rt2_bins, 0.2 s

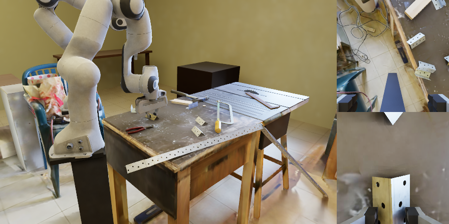R 358 -27 18, 2 2 -100, 94 35 2, 29. L 330 282 309, -3 -1 -100, 1 -100 1, 78. Camera 42 -1251 521, 30 88 -36, 95 -32 0

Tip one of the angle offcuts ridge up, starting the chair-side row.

0 126 126 128 127 128 129 161 128 128 128 128 128 128 0
